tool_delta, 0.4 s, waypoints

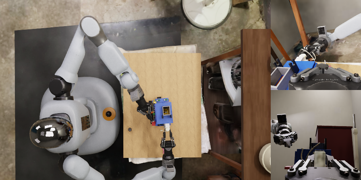R 234 1739 -223, -7 -32 94, 100 -1 7, 27. L 137 1707 -165, 44 43 -79, -90 25 -37, 0. Camera 1992, 2 100 1, 100 -2 0

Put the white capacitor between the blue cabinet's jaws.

R496500513500500500473 L500500500
